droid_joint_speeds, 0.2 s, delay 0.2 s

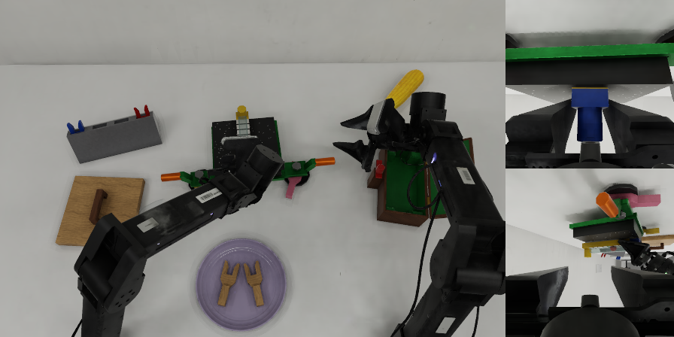R joints -5 109 89 -38 -58 -55, 456 -202 152, 35 83 -44, -92 38 0, 53. L joints -43 117 85 -17 -36 -34, 442 17 77, 79 7 -61, -8 100 0, 32. Camera -18 -20 885, 47 2 -88, 1 -100 -2

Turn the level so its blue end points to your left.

[0.00, 0.00, 0.00, 0.00, 0.00, 0.00, 0.39, 0.38, -0.35, -0.54, 0.56, 1.03, 0.97, 1.00]
